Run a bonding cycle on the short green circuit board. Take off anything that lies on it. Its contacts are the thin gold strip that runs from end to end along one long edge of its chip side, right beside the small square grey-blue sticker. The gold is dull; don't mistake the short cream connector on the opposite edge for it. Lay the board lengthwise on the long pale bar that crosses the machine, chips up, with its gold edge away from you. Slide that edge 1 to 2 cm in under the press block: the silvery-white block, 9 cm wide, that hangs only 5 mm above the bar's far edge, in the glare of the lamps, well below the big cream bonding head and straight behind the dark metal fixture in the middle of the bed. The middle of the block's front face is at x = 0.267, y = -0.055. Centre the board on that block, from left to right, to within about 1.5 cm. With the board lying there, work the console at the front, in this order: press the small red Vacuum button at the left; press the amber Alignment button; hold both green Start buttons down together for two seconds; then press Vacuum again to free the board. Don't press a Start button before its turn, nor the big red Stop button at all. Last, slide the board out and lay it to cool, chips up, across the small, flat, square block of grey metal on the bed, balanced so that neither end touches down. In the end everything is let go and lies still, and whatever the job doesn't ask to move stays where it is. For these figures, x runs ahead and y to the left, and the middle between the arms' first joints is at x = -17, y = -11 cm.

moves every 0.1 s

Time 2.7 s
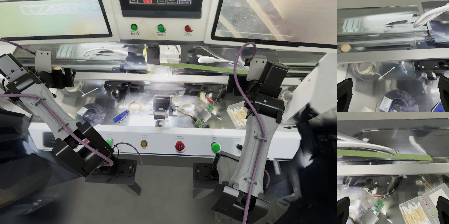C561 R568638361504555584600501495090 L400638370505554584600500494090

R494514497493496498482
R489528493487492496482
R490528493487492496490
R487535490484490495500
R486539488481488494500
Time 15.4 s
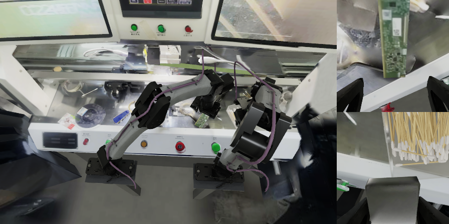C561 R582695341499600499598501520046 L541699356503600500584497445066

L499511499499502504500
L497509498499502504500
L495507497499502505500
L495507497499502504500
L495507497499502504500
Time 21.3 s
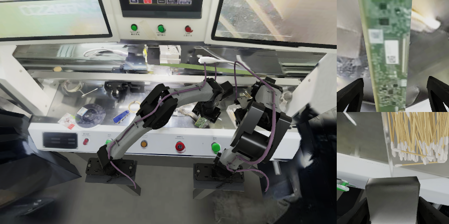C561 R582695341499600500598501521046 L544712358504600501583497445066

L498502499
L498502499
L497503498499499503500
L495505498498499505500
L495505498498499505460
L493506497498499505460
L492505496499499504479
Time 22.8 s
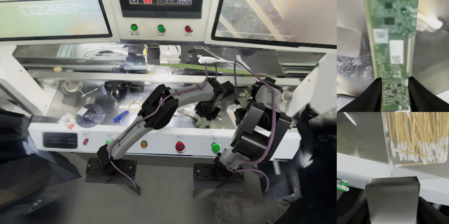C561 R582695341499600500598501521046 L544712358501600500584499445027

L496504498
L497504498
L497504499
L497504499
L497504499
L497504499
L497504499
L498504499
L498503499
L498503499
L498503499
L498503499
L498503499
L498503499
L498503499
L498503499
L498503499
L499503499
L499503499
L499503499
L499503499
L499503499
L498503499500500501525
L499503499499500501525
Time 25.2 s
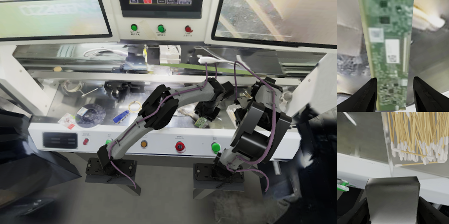C561 R582695341499600500598501521046 L544712357501600500584499445044

L498503499499500501514
L498503500
L498503500
L498503500
L498505500
L498506500
L498506500
L498506500
L498506500
L498506500
L498506500
L498506500
L498506500
L498506500
L498503500
L498500500
L498496500
L498493500
L497492500
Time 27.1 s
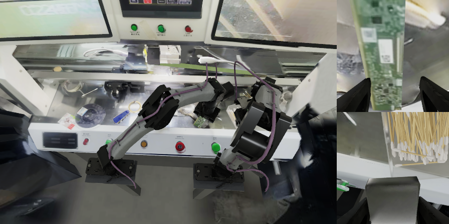C561 R582695341499600500598501521046 L543712357499600499584500445051

L496492500499499499500
L495493501500499499510
L493494501500499498510
L494496500500499498506
L496498501
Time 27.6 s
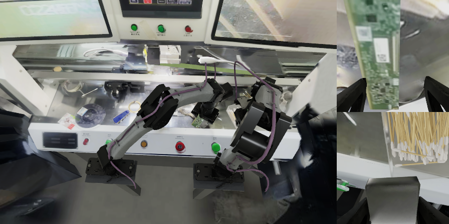C561 R582695341499600500598501521046 L542712356498600499584501445060

L499500502
L499502502
L499505502
L499507503
L499507503
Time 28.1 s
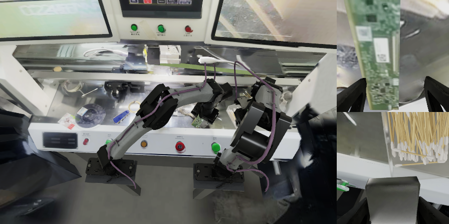C561 R582694341499600500598501521046 L542712356499600500584501445060

L499507503
L499507502
L499507502
L499507502
L499507502
L499507502
L499507502
L499501502
L500494501
L500487502
L500480502
L501481502
L503482503
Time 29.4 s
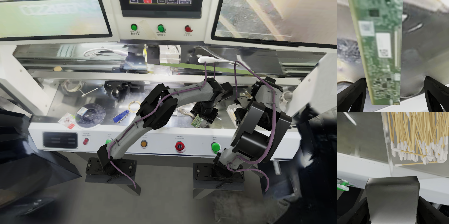C561 R582694341499600500598501521046 L541711356497600498584502445060

L504484504501499497500
L505485504501499496500
L506485505501499496500
L506486505501499496500
L506486505501499496500
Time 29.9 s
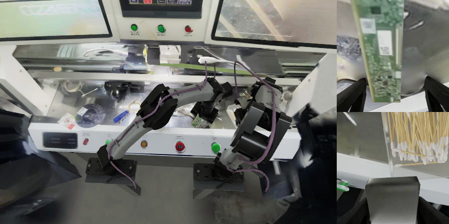C561 R582694341499600500598501521046 L540711355496600498584502446060

L506487505501499496500
L506487505501500496500
L506487505502500495500
L506486505502500495500
L506486505502500495500
L506486505502500495500
L506486505502500495500
L506486505502500495500
L506486505502500495500
L506486505502500495500
L506486505502500495500
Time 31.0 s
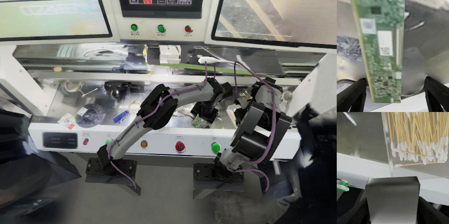C561 R582694341499600500598501521046 L540711356496600498584502446060

L506486504502500495500
L505486503501500496500
L505487502501500497500
L504489501
L504489501
L504489501
L504489501
L499489502501500498505
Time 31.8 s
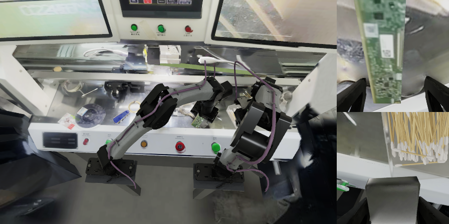C561 R582694341499600500598501521046 L541710356497600499584501446061

L495489502501499498505
L492491502
L491494502
L496501502
L500506501
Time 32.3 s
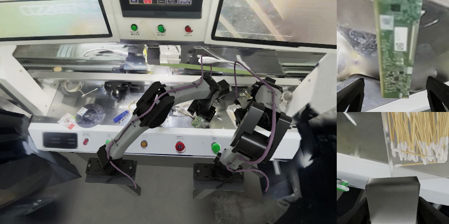C561 R582694341499600500598501521046 L537710357497600499585501448065

L502506501
L503506500
L503506500
L502506500
L502507500
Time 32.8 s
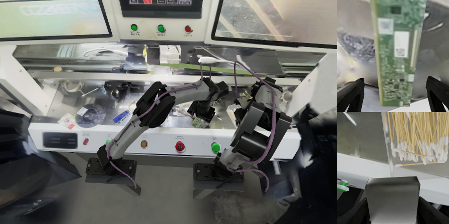C561 R582694341499600500598501521046 L537712357498600499585501448065

L502508500
L501508500
L500508499
L500506499
L500506498
L500506498
L500506498
L500506498
L500506498
L500506498
L500506498
L500506498
L500506498
L499506498
L499506498
L499506498
L499506498
L499506498
L499506498
L499506498
L499506498
L499506498
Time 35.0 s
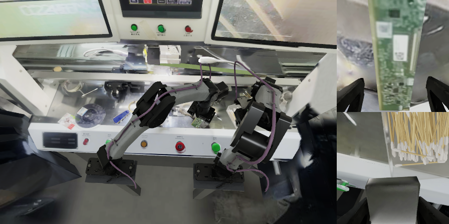C561 R582694341499600500598501521046 L538713358499600500585500448065

L499506498500501501464
L499507498500501501464
L498507498499501501480
L498507498499500501491
L497507498499500501491
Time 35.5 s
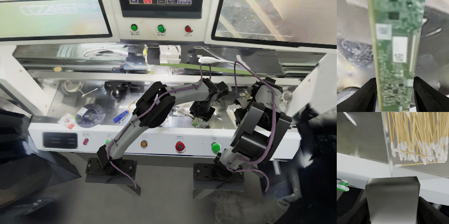C561 R582694341499600500598501521046 L538713358500600500585500448038

L497507497499501501491
L497507497
L498507497
L498507497
L497507497
L497507497
L496494496
L495481495
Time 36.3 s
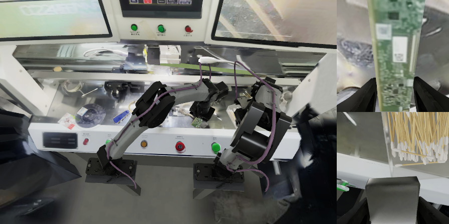C561 R582694341499600500598501521046 L538713358500600501585500447038

L493467493
L491453492
L493454494
L490450493503502497490
L483452489504503496490
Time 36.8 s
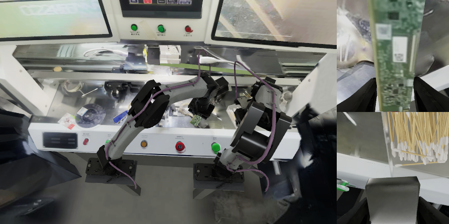C561 R582694341499600500598501521046 L535702356500600500585500447038

L477454486504504497490
L476454486504504496490
L478455488505505495490
L477459488505505496490
L476460489506505496490
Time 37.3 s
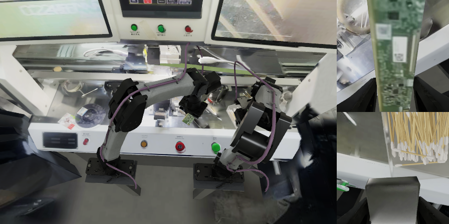C561 R582694341499600500598501521046 L525687350506600504582497443038

L474461490506504497490
L471463490506504498490
R486502504500496500490 L467465492506504498490
R472504509500492500490 L463468494506505498490
R463505511500489500490 L461471496506504499490
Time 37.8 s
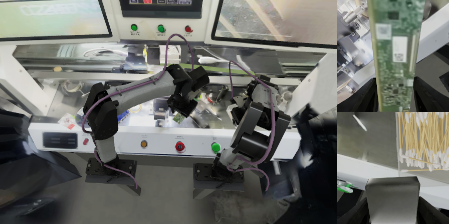C561 R577695344499600499596501528046 L514674346512599509579496439038

R460507510500489500490 L458474499507505499490
R460508509500491500490 L457478501507505499490
R461508510501491499490 L456482502507505500490
R460508510501491499490 L456486505507505500490
R461509510500492500490 L456490507507506500490
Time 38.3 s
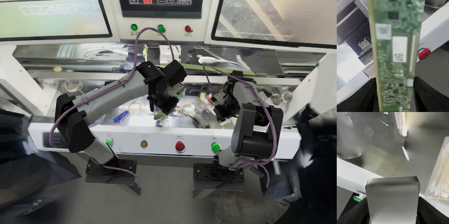C561 R560696349500600500589500545046 L496667346515598515578498437038

R462510510499492500490 L456493508507506501490
R465511511500493500490 L458494509507506500490
R465510514501493500490 L460495510508507500490
R467508517503493500490 L461496510508507500490
R473510516503496500490 L462495511509507501490
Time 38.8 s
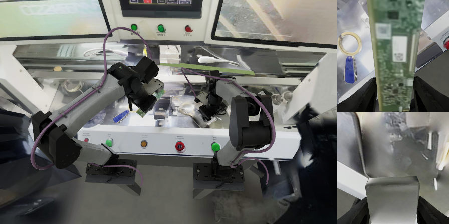C561 R546701352500600497582502558046 L477667349514597521576503436038

R480512514503498500490 L463495512509508501490
R486514512 L464495512509508501490
R490516510 L464495512509508501490
R492517509 L464495512509509502490
R494517506 L466495512509509502490
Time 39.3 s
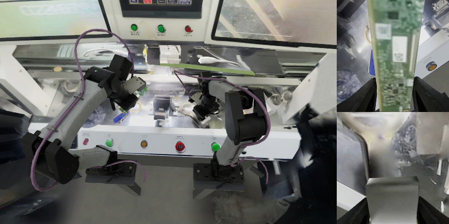C561 R541706356500600499581501559046 L459667353511595529575511435038

R496514503 L480495510507509501490
R497512500 L485495509507509501490
R498510499 L486495509507508501490
R499510498 L485495509507506501490
R499510497 L485494509507505501490
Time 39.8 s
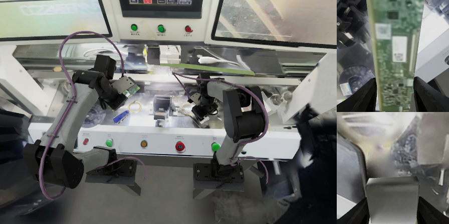C561 R540708357500600500581500559046 L449667355508594533572517432038

R499509497 L490494509506505500490
R499508496 L493495508505505500490
R499508496 L495495507505504499490
R500508496 L496495507505504499490
R500507496 L498495506505503499490
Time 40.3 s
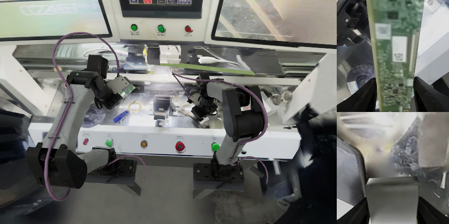C561 R540709357499600500581500559046 L444667356508593535570520431038

R500510496 L501494506505503499490
R500512496 L503494506504503498490
R500512495 L503494506504502498490
R500510496 L503494506503502498490
R500507497 L504494506503501498490
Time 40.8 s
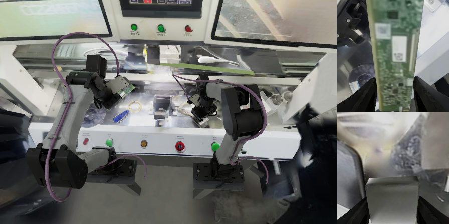C561 R540711357500600500581500559046 L444667356508593535569521430038

R499505497 L504494506503501498490
R500505496 L504494506503501498490
R500505496 L503494506503501498490
R500505496 L503494506503501498490
R500505496 L504494506503501498490
R500505496 L504494506503501498490
R500505496 L504494506503501498490
R500505496 L504494506503501498490
R500503497 L503494506503501498490
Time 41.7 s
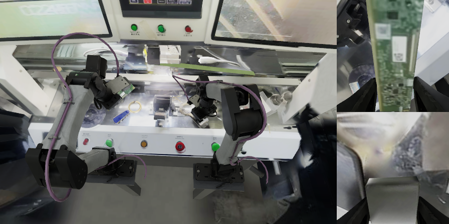C561 R540712357500600500581500558046 L444667357508593535569521430038

R500503497 L503495505503501498490
R500503497 L502495505503501498490
R500503497 L502495504503501499490
R500503497 L501495504
R500503497 L501496504
R500503497 L501496503
R500503497 L501496503
R500503497 L501496503
R500503497 L501496503
R500503497 L501496503
R500503497 L501496503
R500503497 L501496503
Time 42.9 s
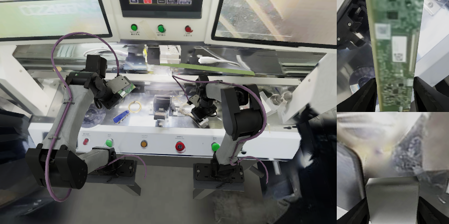C561 R540712357500600500581500558046 L445667357509593537568521430038

R500503497 L501496502
R500503497 L501496502
R500503497 L501496502
R500503497 L501497501
R500502498499500500518 L500497501
R500501499499500500518 L500497501
